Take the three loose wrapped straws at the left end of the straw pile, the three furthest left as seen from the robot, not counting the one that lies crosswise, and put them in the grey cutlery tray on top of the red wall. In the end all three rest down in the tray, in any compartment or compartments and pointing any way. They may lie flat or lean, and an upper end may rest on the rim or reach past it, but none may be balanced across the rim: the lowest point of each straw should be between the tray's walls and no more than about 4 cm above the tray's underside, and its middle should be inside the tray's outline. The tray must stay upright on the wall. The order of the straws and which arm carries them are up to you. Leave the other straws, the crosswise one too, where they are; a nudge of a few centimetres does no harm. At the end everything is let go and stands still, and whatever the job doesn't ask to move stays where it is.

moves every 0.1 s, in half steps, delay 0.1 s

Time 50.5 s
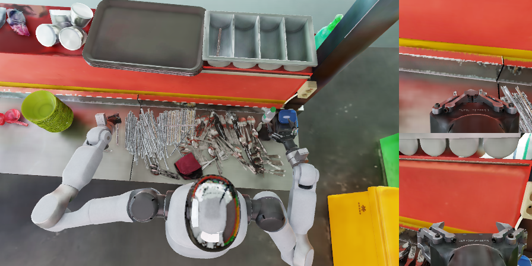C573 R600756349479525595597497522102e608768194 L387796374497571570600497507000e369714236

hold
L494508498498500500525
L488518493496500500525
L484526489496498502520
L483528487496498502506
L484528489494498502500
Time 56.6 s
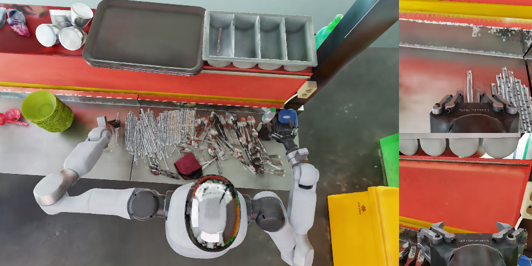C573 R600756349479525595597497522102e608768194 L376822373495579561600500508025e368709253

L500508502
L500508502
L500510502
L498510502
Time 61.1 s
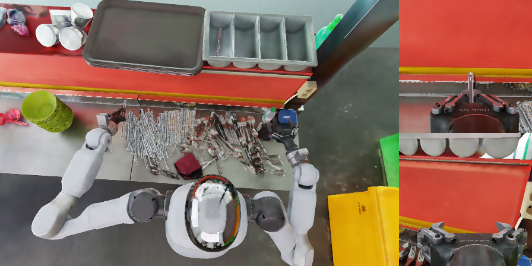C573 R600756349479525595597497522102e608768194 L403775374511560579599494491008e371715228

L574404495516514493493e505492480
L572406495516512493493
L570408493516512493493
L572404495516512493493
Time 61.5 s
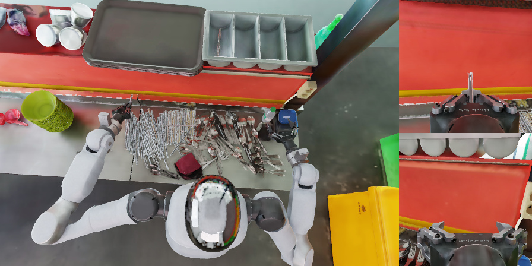C573 R600756349479525595597497522102e608768194 L417756373521550584598491481008e372716224

L572404495516512493493
L570404495516512493493e498494506
L570406493514512493493e496490510
L572408499514512493493
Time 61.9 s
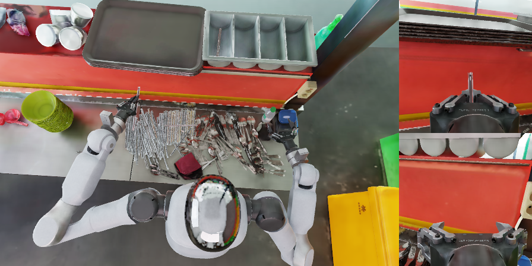C573 R600756349479525595597497522102e608768194 L433733373532537587595487471008e372717226

L572410503512510493493
L573410513510508494493
L575410521510510494493
L577416531506508496493
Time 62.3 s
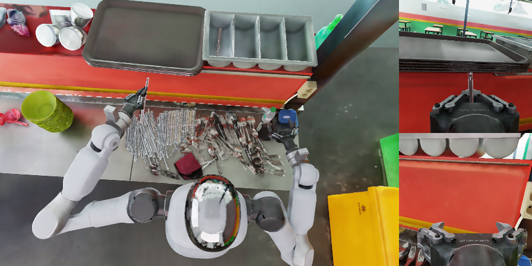C573 R600756349479525595597497522102e608768194 L447717374538529588592485464008e370715234

L568420543502506496493
L570426553
L563432565498502498493
L544454548
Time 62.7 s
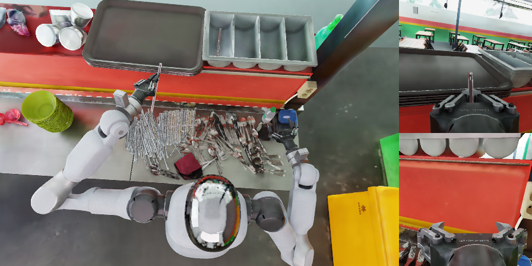C573 R600756349479525595597497522102e608768194 L464700385544527586590483460008e369709257

L519474533498500500493
L511488525
L515486523496500502493
L513486523
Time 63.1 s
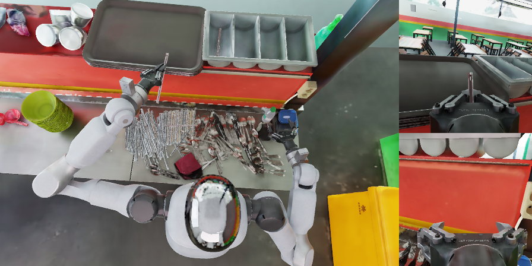C573 R600756349479525595597497522102e608768194 L468697389544529585590483460008e371704268

L513484525
L513488523
L515486521496500500493
L513486523
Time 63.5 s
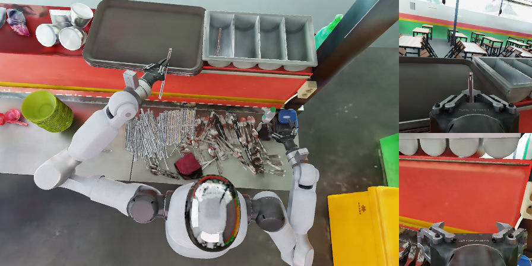C573 R600756349479525595597497522102e608768194 L471694393544530585590483460008e373701275

L511486527
L511490527496498502493
L513490525
L515488525496500500493
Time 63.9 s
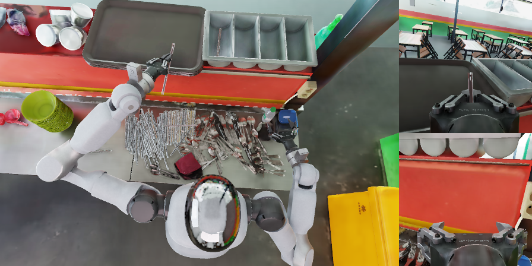C573 R600756349479525595597497522102e608768194 L475692398543532584590483460008e375698281

L513490525e513468521
L511488527496500502493e515464519
L511492527
L511490527
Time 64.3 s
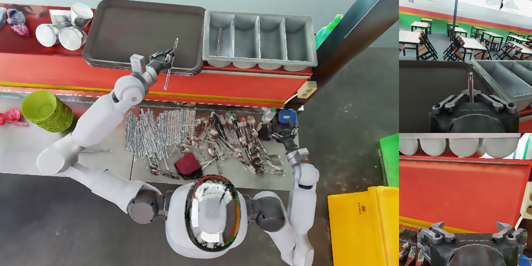C573 R600756349479525595597497522102e608768194 L478689402544534583590482460008e378693286

L511492525496498500493
L513492525
L513490525496498502493e519464517
L513492527e519458513
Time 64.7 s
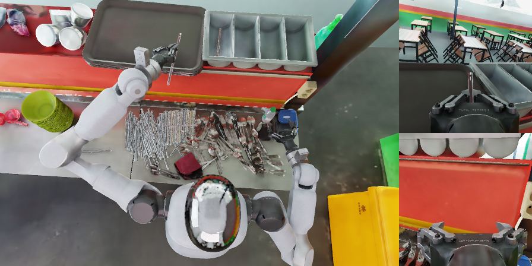C573 R600756349479525595597497522102e608768194 L481688407543536583590482461008e382689290

L513488527496500502493
L511492527
L511490527
L513492525496498500493
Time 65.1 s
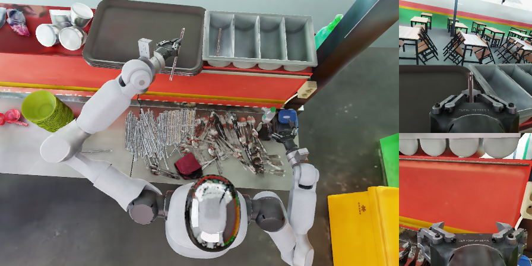C573 R600756349479525595597497522102e608768194 L485685411543538582590482461008e386682294

L515496523e524462511
L515494525496498502493e524458507
L513492525
L515490525
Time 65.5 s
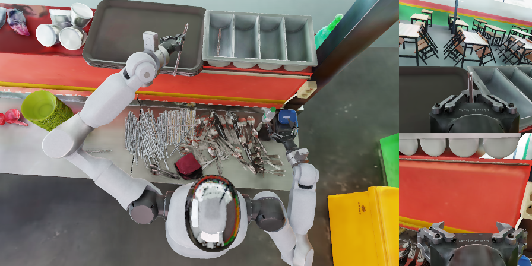C573 R600756349479525595597497522102e608768194 L488684415542540581591481462008e390677297

L513494525496500500493
L515496525e528464509
L515494525496498502493e528460505
L513492523
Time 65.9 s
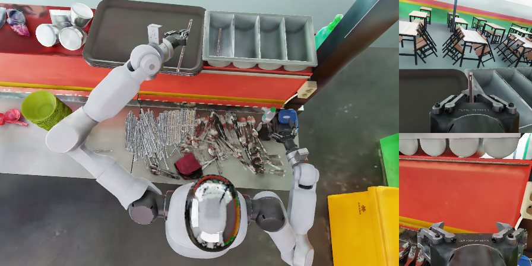C573 R600756349479525595597497522102e608768194 L492683420543542580590481462008e395672300

L515492523
L515496523
L519498523496498500493e532466507
L521498521e536460506
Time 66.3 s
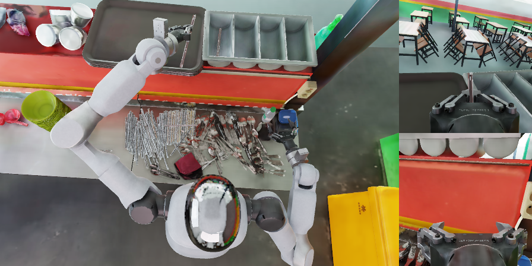C573 R600756349479525595597497522102e608768194 L496681424542543580591481463008e400668302

L517490523
L515494525498498502493
L517496523
L517498521
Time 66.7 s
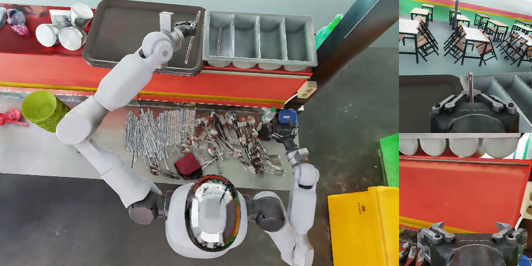C573 R600756349479525595597497522102e608768194 L501680427541545580591481464008e407662304

L519498519498498500493e534474506
L523498519e538470504
L519494521500496502493
L517496523
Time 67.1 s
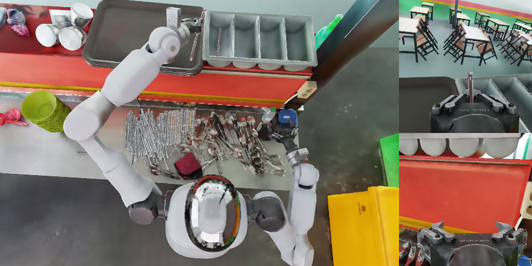C573 R600756349479525595597497522102e608768194 L506679431540546579592481465008e413658306

L521496521
L519498521498498500493
L521496519
L521498517498498500493
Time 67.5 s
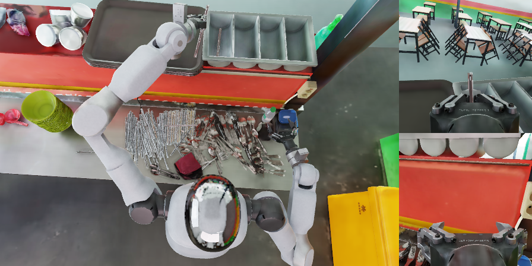C573 R600756349479525595597497522102e608768194 L511679435539546580592481466008e420657309

L521500517
L523500517498496500493e536490510
L523500517e536490510
L521498517
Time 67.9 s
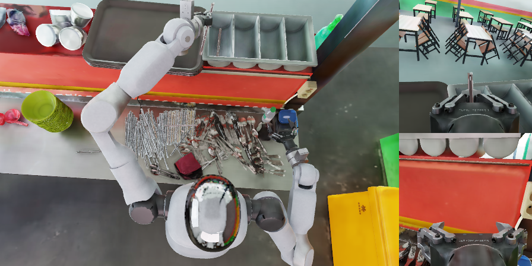C573 R600756349479525595597497522102e608768194 L516679437538547580593481467008e426656312

L519498519
L523502519500498502493
L523502517
L521508515498496502493
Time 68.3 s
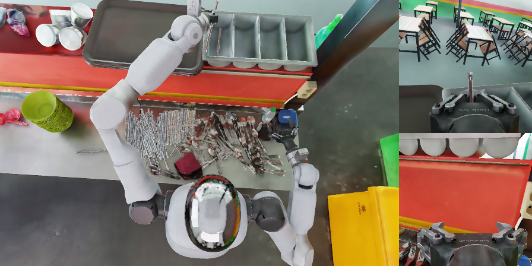C573 R600756349479525595597497522102e608768194 L521679441537547580593482468008e433655314

L517514515
L521516513
L519516513500498502493
L519516513500498504493e525518519
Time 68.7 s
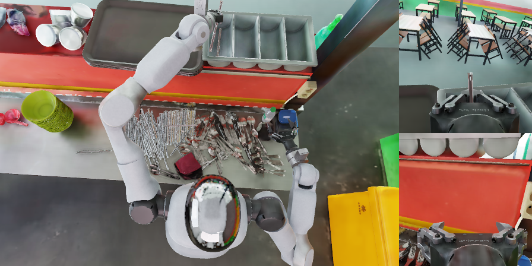C573 R600756349479525595597497522102e608768194 L525681443535548580594483470008e438656316

L521516513e525520521
L521518513498498502493
L518512511
L510518506498498504493
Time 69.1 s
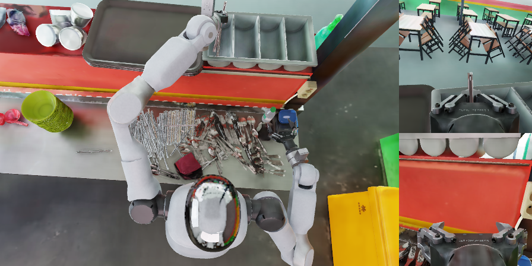C573 R600756349479525595597497522102e608768194 L529684445533549580594485471008e442659319

L502526504
L504532502498500504493
L504536502498500506493
L506534500498500506493e503518512
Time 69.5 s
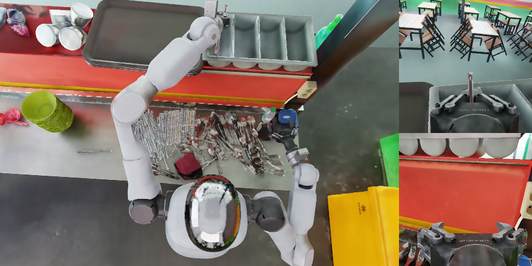C573 R600756349479525595597497522102e608768194 L530689446531551580595487471008e444660320

L506534498498500506493e503518512
L508534498
L506530500498500504493
L504530500498500506493
